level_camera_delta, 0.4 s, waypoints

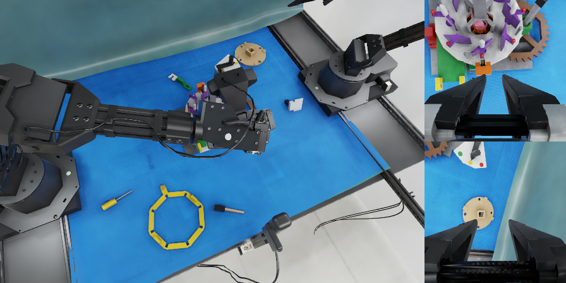R 194 348 588, -57 81 13, -58 -51 64, 39. L 59 505 306, -10 80 59, 95 -10 29, 18. Camera 646, 2 89 46, 100 -2 0

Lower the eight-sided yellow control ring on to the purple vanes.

R500500500500500500501 L464519391481485489501
